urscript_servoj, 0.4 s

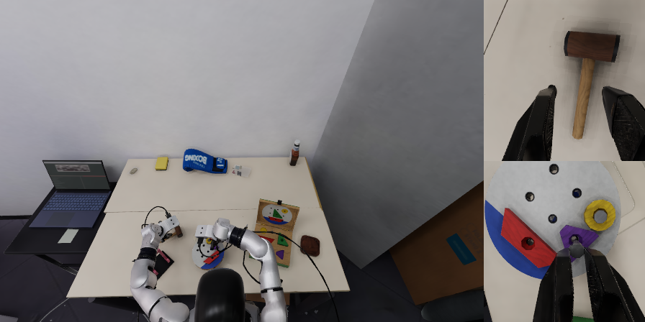R joints -111 -15 86 30 64 61 43, 300 68 124, 3 30 -95, 99 -10 0, 11. L joints -60 60 -46 39 -10 25 -56, 382 296 70, 43 -11 -90, -77 -56 -30, 35. Camera -62 -44 1023, 69 -2 -73, -3 -100 0
servoj([-1.9360, -0.2685, 1.4959, 0.5210, 1.1176, 1.0585, 0.7567]) # right
rq_move(220) # right
servoj([-1.0491, 1.0402, -0.7975, 0.6813, -0.1686, 0.4277, -0.9820]) # left
rq_move(145) # left

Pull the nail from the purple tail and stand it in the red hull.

servoj([-1.9568, -0.3155, 1.3721, 0.3666, 1.2752, 1.2386, 0.5613]) # right
rq_move(255) # right
rq_move(143) # left
